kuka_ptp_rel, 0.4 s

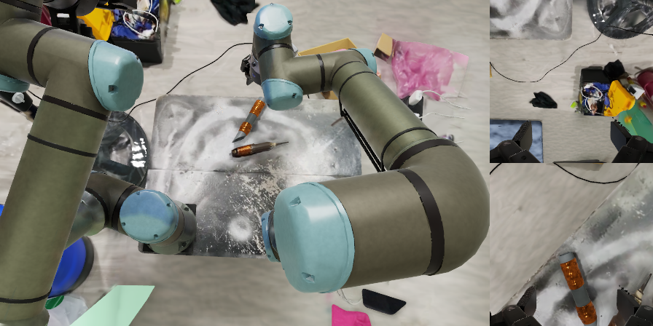R joints 100 -96 129 -127 -87 -122, 365 -16 118, 4 5 -100, -73 -68 -7, 88. L joints 72 -128 111 -104 -81 -15, 372 293 437, 51 0 -86, -1 100 0, 88. Camera -114 -3 981, 30 3 -95, 3 -100 -2

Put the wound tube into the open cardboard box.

R: PTP_REL {A1 6.11, A2 3.51, A3 2.25, A4 -3.51, A5 -1.68, A6 -9.33}
